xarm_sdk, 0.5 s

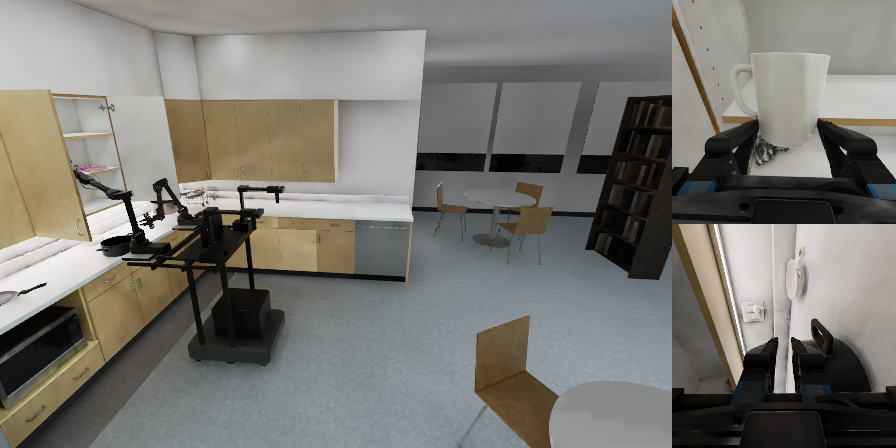R 418 -257 185, 96 12 -25, -25 -4 -97, 16. L 562 276 704, 100 -1 -6, -1 -100 2, 73. Camera -1610 2239 1136, 10 -94 -33, -99 -11 0
right.set_servo_cartesian([418.2, -257.5, 184.6, -104.5, -0.4, -83.0])
right.set_gripper_position(185)
left.set_servo_cartesian([561.7, 276.1, 703.8, 164.8, -86.6, 14.8])
left.set_gripper_position(824)

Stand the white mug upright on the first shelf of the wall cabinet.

right.set_servo_cartesian([417.8, -257.2, 185.1, -104.9, -0.2, -83.0])
right.set_gripper_position(633)
left.set_servo_cartesian([587.7, 275.2, 704.0, 132.6, -88.8, 46.8])
left.set_gripper_position(362)
